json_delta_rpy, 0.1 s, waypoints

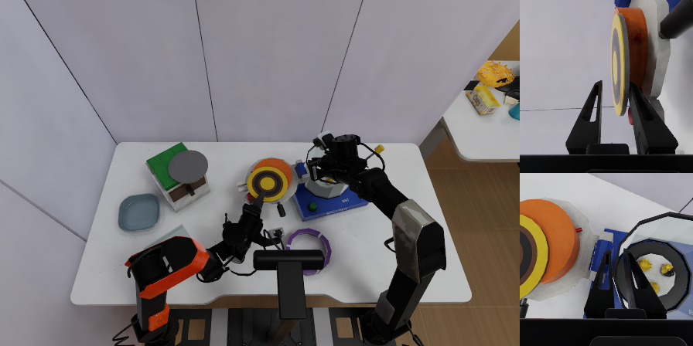R 432 -131 192, 67 38 -64, 47 -88 -4, 13. L 321 22 165, 91 -41 -7, -6 3 -100, 26. Camera -81 49 943, 53 -2 -85, -1 -100 2

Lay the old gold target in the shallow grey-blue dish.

{"right": {"position": {"x": -2.3, "y": -32.4, "z": 0.0}, "rotation": {"roll": -1.3, "pitch": 2.5, "yaw": -9.6}, "grip": 0.19}, "left": {"position": {"x": 4.5, "y": 1.1, "z": -2.7}, "rotation": {"roll": 0.5, "pitch": 0.4, "yaw": 1.1}, "grip": 0.24}}
